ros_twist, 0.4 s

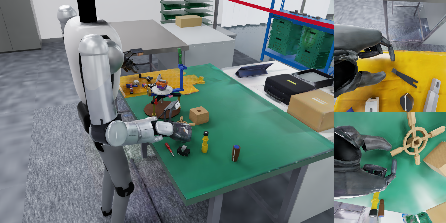R 371 -239 27, 32 55 -77, 86 -51 0, 26, tips 69 133 64, 40 133 143, 26 99 68, 2 107 72, -20 113 68. L 425 513 58, 55 -33 -76, -52 -85 0, 35, tips 52 -123 93, 5 -135 149, -8 -97 68, -29 -99 69, -49 -97 67. Camera -161 -1176 768, 38 77 -51, 90 -44 0

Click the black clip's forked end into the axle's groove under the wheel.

right_twist: {linear: {x: 0.008, y: 0.013, z: -0.016}, angular: {x: 0.00, y: 0.00, z: 0.00}}
right_gripper: {position: 0.023}
right_thumb: {thumb_x: 0.000, thumb_y: 0.000, thumb_z: 0.000}
right_index: {index_x: 0.000, index_y: 0.000, index_z: 0.000}
right_middle: {middle_x: 0.000, middle_y: 0.000, middle_z: 0.000}
right_ring: {ring_x: 0.000, ring_y: 0.000, ring_z: 0.000}
right_little: {little_x: 0.000, little_y: 0.000, little_z: 0.000}
left_twist: {linear: {x: 0.000, y: 0.000, z: 0.000}, angular: {x: 0.00, y: 0.00, z: 0.00}}
left_gripper: {position: 0.033}
left_thumb: {thumb_x: 0.000, thumb_y: 0.000, thumb_z: 0.000}
left_index: {index_x: 0.000, index_y: 0.000, index_z: 0.000}
left_middle: {middle_x: 0.000, middle_y: 0.000, middle_z: 0.000}
left_ring: {ring_x: 0.000, ring_y: 0.000, ring_z: 0.000}
left_little: {little_x: 0.000, little_y: 0.000, little_z: 0.000}
